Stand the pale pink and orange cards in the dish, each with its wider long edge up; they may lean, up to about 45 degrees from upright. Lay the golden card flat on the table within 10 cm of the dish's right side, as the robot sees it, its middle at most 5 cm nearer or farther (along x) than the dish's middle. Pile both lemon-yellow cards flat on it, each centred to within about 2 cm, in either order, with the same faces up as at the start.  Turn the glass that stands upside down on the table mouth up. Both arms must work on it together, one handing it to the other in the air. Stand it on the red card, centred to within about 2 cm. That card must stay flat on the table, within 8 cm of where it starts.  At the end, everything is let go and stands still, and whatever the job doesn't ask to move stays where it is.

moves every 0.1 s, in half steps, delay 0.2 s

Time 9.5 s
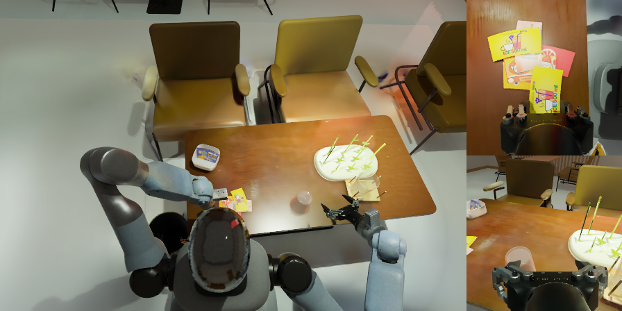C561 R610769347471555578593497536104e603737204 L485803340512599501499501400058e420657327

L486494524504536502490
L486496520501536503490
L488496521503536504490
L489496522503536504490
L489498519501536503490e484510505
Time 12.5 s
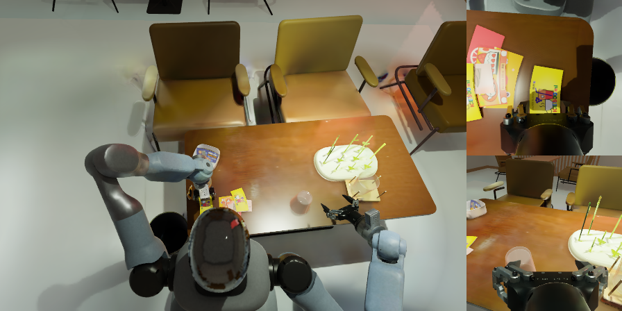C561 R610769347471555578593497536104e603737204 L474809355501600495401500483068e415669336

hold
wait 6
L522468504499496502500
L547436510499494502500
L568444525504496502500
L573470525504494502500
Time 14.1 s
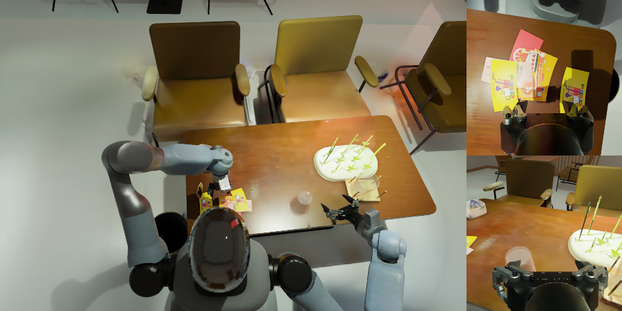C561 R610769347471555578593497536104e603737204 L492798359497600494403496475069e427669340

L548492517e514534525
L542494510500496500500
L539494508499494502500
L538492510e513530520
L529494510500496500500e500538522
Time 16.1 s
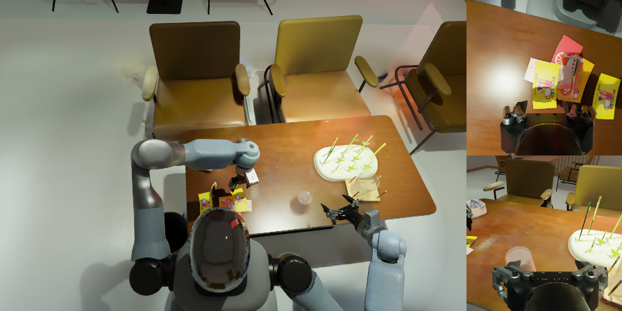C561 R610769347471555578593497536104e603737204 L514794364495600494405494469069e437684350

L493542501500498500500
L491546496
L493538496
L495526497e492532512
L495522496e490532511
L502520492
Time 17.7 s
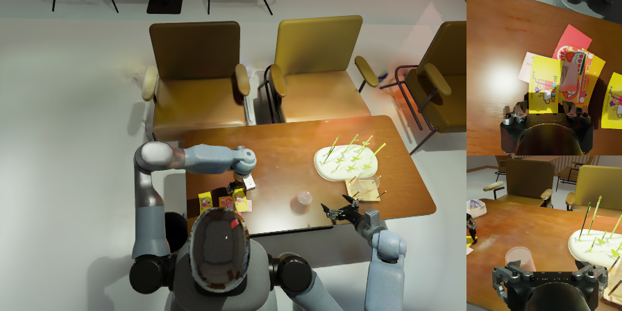C561 R610769347471555578593497536104e603737204 L512808364495600494406494467069e435696354

L501502498500500500480e496512503
L501502498500500500486e496510503
L499502497498500499492
L499500497500500500492
L498500499500500500492
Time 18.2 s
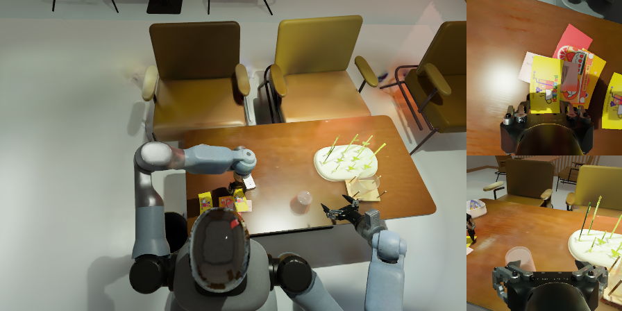C561 R610769347471555578593497536104e603737204 L512809364496600494406494467058e434697354

hold
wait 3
L500480500
L500460500
L476462499503502499490
L445476498505504498490
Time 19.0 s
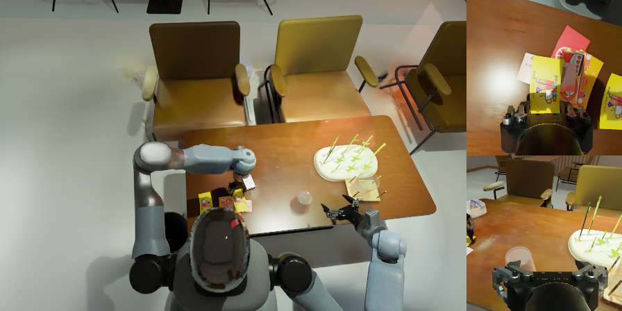C561 R610769347471555578593497536104e603737204 L511805363495600494406493468058e430695353

L432486493504504497490
L433488492504506495490
L431490491506506496490e435464468
L432492489504506497490e443464467
L431496491505506498490
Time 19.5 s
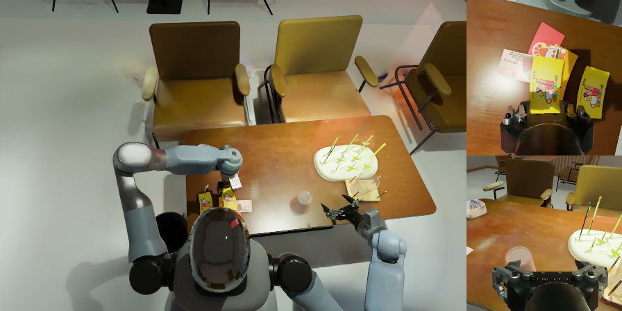C561 R610769347471555578593497536104e603737204 L496802362498600498404497471058e417691348

L429500494505504498490
L435502488504504497490
L462502495
L471508495501502498490
L472510498
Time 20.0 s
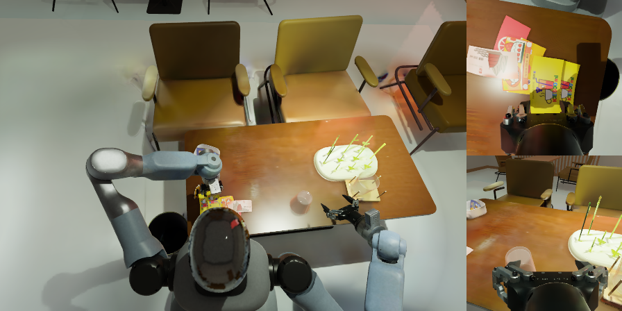C561 R610769347471555578593497536104e603737204 L480802360500600501403500474058e403687340

L469512496503502499490e479492483
L477510497e485490486
L479506498
L484504501
L493506501
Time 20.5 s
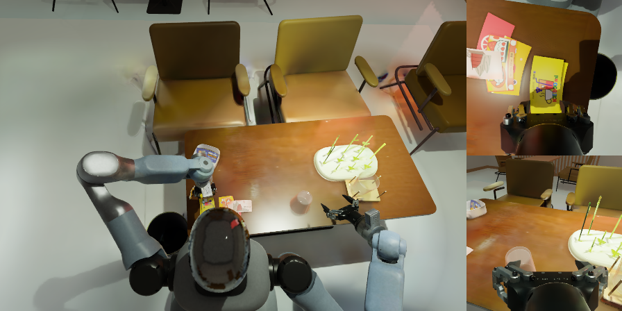C561 R610769347471555578593497536104e603737204 L474805359500600502403501476058e398686337

L499508502
L502510501
L502510501
L501510503
L501510503
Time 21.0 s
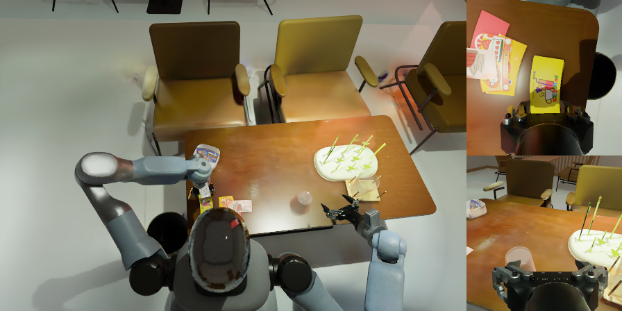C561 R610769347471555578593497536104e603737204 L473807359500600502403501477058e397687337

L501506503501500498514
L501502503501500498513
L499500502500500500510
hold
hold
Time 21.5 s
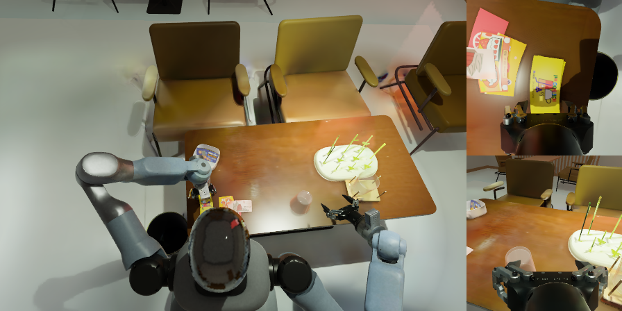C561 R610769347471555578593497536104e603737204 L473808360501600503403502477069e397688337

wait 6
L501472498501500498500
L499446497
L497448492502502487500
L495464482502504479500
L495484484500502487500
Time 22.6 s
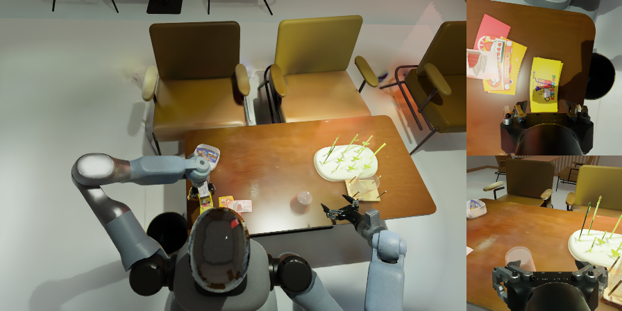C561 R610769347471555578593497536104e603737204 L472801359505600502403505477069e394686334

L499494493
hold
hold
R496500503e503500504
R485498513502496501500e513500511
R466494528501488503500e526500524
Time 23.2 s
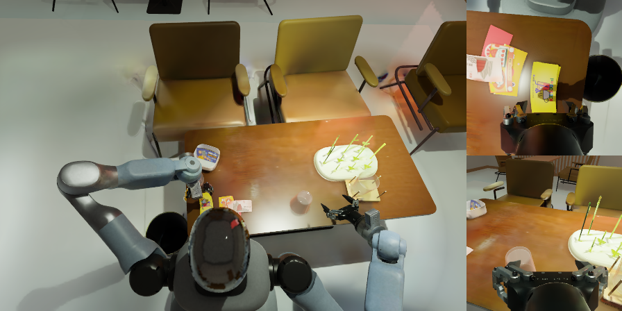C561 R609769347471555578593497537104e605737206 L472799357510599502403511478069e387686328

R447490541503484504500e540502537
R433486550505480504500e546500547
R415486554503474504500e553498560
R402482559504470502500e561494575
R390480557503470504500e561490584
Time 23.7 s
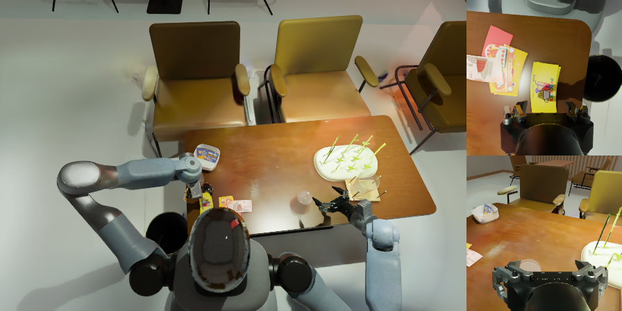C561 R595767358458553574586499550104e613736216 L472799357510599502403511478069e387686328

R376480553503466504500e562484595
R364482545500462500500e561474608
R358484535499460497500e555466619
R354486524497460496500e547456626
R354492511496460494500e539444630
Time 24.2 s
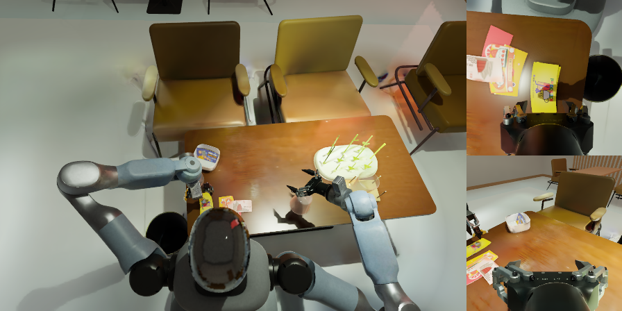C561 R559762371434552555564499577104e629729245 L472799357510599502403511478069e387686328

R356498498496460489500e525434635
R363506484494460486500e511424637
R371518472493460483500e496416634
R384526463492464480500e480406631
R405534458492468476500e465396621
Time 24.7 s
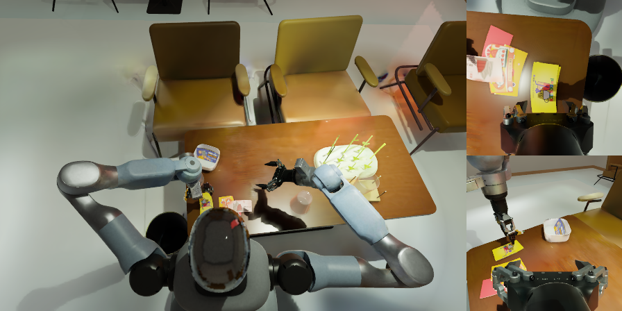C561 R526762370426560529535499594104e633713275 L472799357510599502403511478069e387686328

R420540454492468471500e449392613
R439548452493472470500e435390604
R457552456494476468500e423390589
R476556457494480466500e411394577
R493556463495482464500e405398562
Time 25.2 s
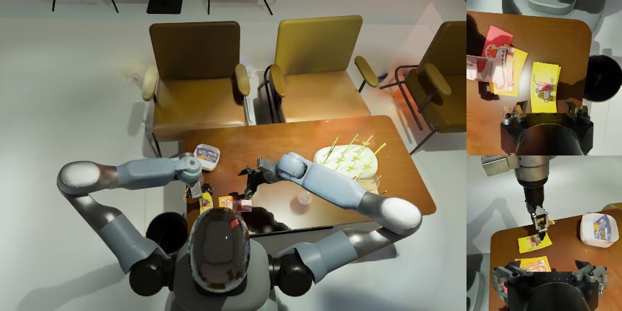C561 R506773358439579505510501600104e620687303 L472799357510599502403511478069e387686328

R509554469498484463500e397406550
R521550479501488462500e395412537
R532544485502492465500e396422525
R538538490502494468500e399432515
R542532496502494468500e403440508
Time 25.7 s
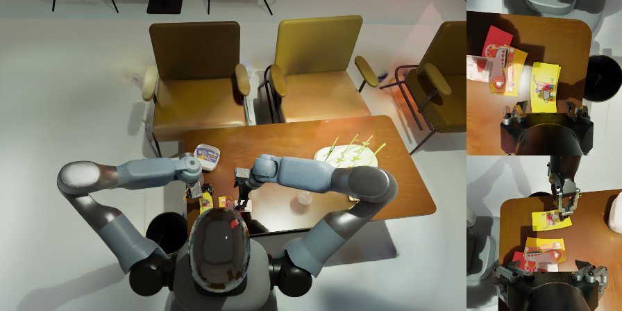C561 R509788351470595498497501600104e592662316 L472799357510599502403511478069e387686328

R543526499503496470500e409450504
R542520505505498476500e420460499
R539514506506500478500e434468494
R531508504504500482500e445476495
R525504503502500487500e460484496
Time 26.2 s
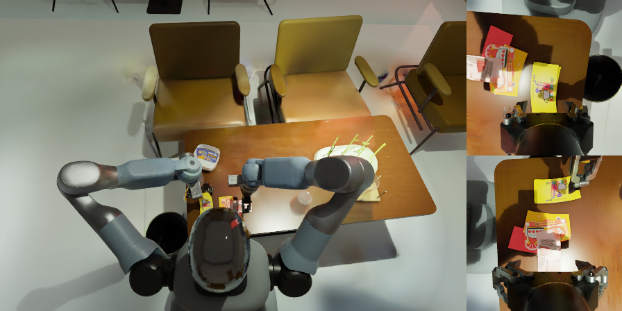C561 R517793351490600501495499600104e574651318 L472799357510599502403511478069e387686328

R516502503501500494500e477490497
R505502503e492496498
hold
hold
hold
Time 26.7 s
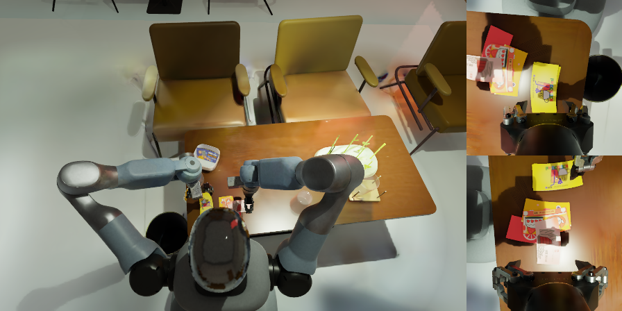C561 R521794351496600501494498600104e567649318 L472799357510599502403511478069e387686328

hold
R500524504501500498464
R500546504500500500464
R500550500498500499473
R500540500498502499491
R500532500
R500518500
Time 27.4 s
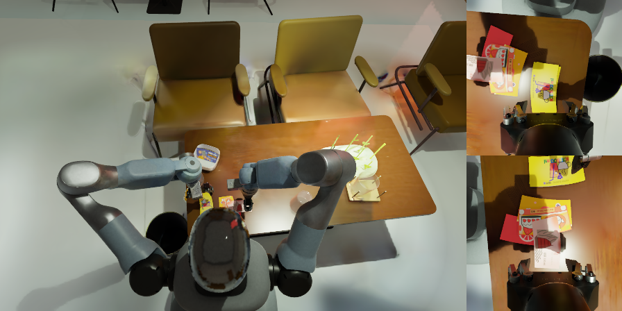C561 R520802353497600502495498600068e565653324 L472799357510599502403511478069e387686328

R500514500
R500516500
R501518498
R501514498
R500510500
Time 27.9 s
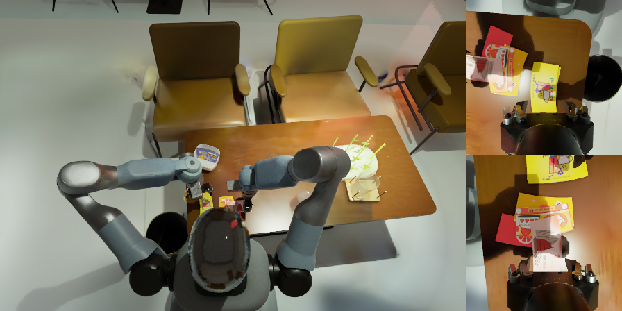C561 R521807353497600502495498600068e564656327 L472799357510599502403511478069e387686328

R500506500
R500506500
R500506500
R501508498
R500508500e510510507
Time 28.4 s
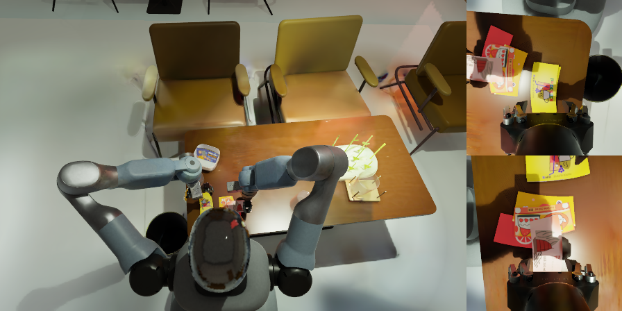C561 R521809353497600501495498600068e564657329 L472799357510599502403511478069e387686328

R499506497e510510507
R498504499
R500504500
R500504500
R500504500
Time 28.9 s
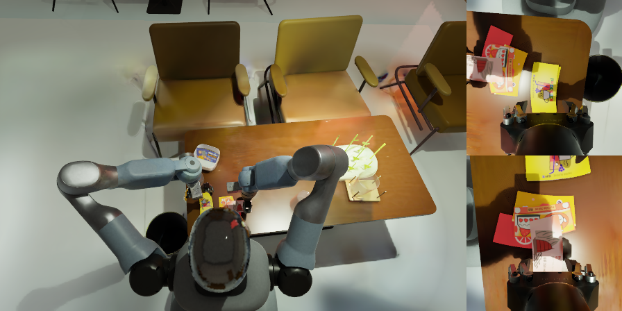C561 R521809353497600501495498600068e564658330 L472799357510599502403511478069e387686328

R500504500
R501504498
R501504498
R500504500
R500504500
R500504500
R500504500
R501504498
R501504498
R500502500
R500498500
R501498498500500500481
R500498500500500500481
R499498497500500500486
R500500496500500500492
R500500496500500500492
R500500496500500500492
